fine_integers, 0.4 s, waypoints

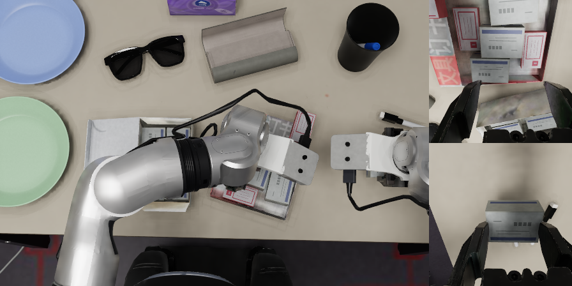R 276 -261 96, 17 0 -99, 99 0 17, 48. L 267 -46 81, -2 0 -100, -95 30 2, 66. Camera 94 -10 905, 24 1 -97, 3 -100 0
27584,-26079,9571,21313,21321,1814,4759,26728,-4553,8099,18514,-25142,-147,6634

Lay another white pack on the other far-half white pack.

27623,-26229,9580,21336,21338,1839,3764,26992,-7506,6607,18675,-25180,-86,6690
